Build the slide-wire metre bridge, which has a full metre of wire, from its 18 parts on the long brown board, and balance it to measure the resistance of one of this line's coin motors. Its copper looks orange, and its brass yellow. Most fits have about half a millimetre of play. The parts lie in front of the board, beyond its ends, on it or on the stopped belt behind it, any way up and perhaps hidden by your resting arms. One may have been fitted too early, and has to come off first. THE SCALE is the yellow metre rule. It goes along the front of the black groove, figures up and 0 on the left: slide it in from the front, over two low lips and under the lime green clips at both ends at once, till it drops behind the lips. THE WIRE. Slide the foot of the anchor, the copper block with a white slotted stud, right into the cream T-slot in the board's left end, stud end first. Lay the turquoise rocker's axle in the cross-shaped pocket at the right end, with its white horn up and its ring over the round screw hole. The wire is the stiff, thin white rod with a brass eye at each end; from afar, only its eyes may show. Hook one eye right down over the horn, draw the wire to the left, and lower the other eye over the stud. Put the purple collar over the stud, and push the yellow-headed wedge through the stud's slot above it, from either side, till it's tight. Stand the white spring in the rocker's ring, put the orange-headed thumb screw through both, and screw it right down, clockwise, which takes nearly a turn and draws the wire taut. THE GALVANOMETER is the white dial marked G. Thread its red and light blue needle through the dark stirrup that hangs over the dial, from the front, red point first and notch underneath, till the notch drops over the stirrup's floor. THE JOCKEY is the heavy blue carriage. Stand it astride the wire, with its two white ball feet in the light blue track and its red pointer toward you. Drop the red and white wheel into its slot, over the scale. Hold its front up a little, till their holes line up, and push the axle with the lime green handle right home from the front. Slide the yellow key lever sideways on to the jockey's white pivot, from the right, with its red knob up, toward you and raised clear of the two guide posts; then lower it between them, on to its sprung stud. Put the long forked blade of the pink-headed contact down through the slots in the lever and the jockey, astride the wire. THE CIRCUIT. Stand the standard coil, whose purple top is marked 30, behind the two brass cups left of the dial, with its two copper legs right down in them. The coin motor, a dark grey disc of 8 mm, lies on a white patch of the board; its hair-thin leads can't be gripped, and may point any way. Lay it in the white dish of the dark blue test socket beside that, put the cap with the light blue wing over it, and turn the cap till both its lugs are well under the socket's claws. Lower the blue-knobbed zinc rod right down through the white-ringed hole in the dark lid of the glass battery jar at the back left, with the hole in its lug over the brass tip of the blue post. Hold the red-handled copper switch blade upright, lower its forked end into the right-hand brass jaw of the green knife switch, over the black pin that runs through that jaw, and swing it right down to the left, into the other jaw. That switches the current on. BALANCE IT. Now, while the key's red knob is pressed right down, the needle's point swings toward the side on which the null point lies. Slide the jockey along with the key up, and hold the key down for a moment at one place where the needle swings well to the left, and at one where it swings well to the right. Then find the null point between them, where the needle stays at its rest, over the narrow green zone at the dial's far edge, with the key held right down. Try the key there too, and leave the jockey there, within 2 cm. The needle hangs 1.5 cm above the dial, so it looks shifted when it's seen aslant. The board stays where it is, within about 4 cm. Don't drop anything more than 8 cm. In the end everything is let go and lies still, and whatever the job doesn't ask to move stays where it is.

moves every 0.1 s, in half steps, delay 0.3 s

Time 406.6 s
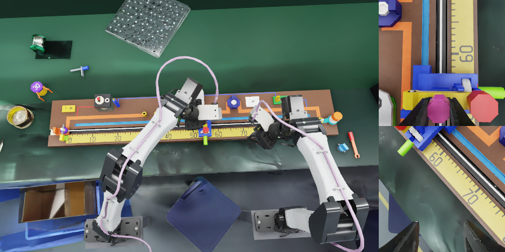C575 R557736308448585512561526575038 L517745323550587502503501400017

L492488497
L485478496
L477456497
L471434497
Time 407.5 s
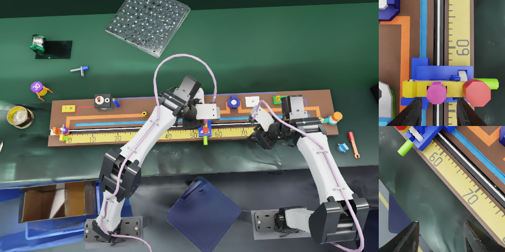C575 R557736308448585512561526575038 L514742322548588500504498400028

L498452501508502494500
L498456501507500495500
L499466503505500496500
L500480504
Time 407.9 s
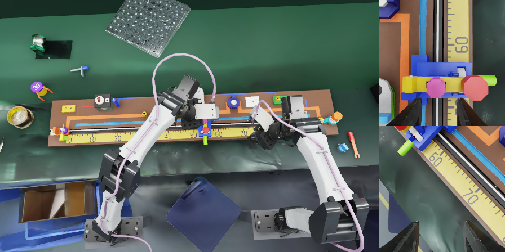C575 R557736308448585512561526575038 L513741322548588500503498400028

L501494502
hold
L502504499
L504504498
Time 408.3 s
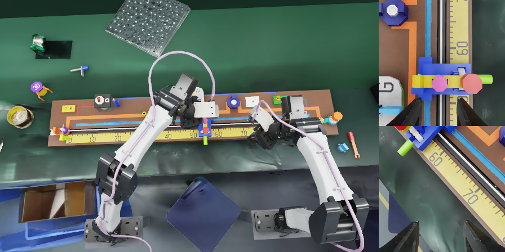C575 R557736308448585512561526575038 L513736322549587502503501400028

L504504498
L502504499
L502504499
L502504499
L502504499
hold
L480484504500490500538
L459462507501480502538
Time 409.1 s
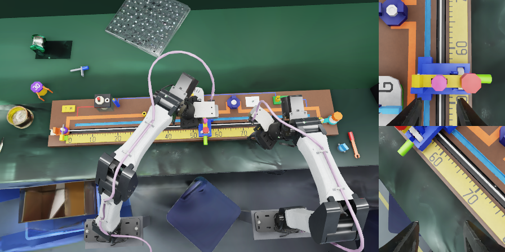C575 R557736308448585512561526575038 L513736322550587502503500400028

L434458520502466504521
L416458528502454506500
L431478521501462506500
L427496523499458509500
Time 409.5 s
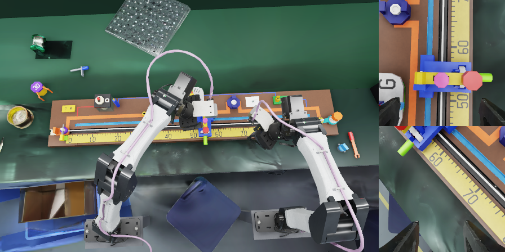C575 R557736308448585512561526575038 L511734323550586504507501400065

L423506523499454509500
L432508519501460508500
L423498524505458507500
L417494529507456506500
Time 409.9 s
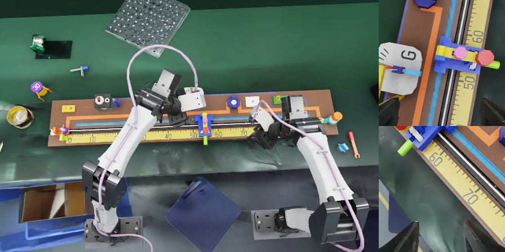C575 R557736308448585512561526575038 L501729326548587513524501403066

L426496525507460506500
L418498527505458507500
L414500528507456506500
L419500524505460507500
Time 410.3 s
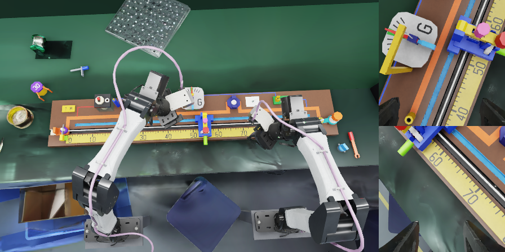C575 R557736308448585512561526575038 L490729328543588520542501409066

L411500525507458506500
L410498528507458506500
L413500525507460506500
L409500526507458506500
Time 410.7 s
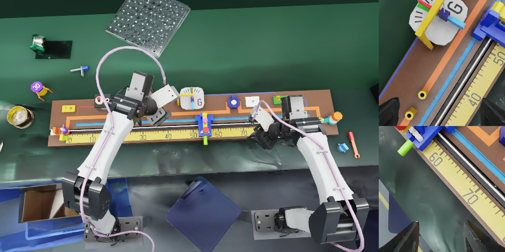C575 R557736308448585512561526575038 L478729330538588528558502418066

L406500525507456506500
L410500524507458506500
L404498526507458506500
L403498527507456506500
